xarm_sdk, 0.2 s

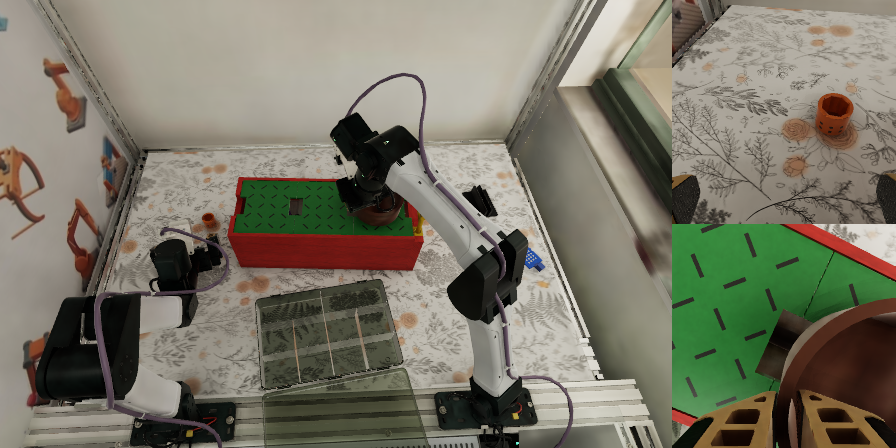R 391 -61 203, 31 10 -95, 35 -94 1, 10. L 386 339 65, 88 19 -43, 20 -98 -2, 93. Camera -102 16 879, 54 -3 -84, -5 -100 1
right.set_servo_cartesian([391.1, -60.8, 202.7, 179.1, -18.9, 20.7])
right.set_gripper_position(88)
left.set_servo_cartesian([385.8, 339.4, 65.2, -178.0, -64.3, 10.0])
left.set_gripper_position(850)

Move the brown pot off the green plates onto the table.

right.set_servo_cartesian([388.8, -60.0, 217.7, 179.5, -21.1, 20.6])
right.set_gripper_position(1)
left.set_servo_cartesian([385.8, 339.5, 65.3, -178.0, -64.3, 10.0])
